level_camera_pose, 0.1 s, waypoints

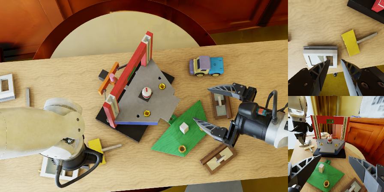R 150 873 240, -84 37 41, 44 -1 90, 78. L -172 959 108, -2 99 -16, 99 -1 -14, 30. Camera 1064, 0 96 29, 100 0 0
R538718310416537541544499590078 L457740277498599484599499486030

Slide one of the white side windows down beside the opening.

R538718310416537540543500590078 L457744276499599484599499484030
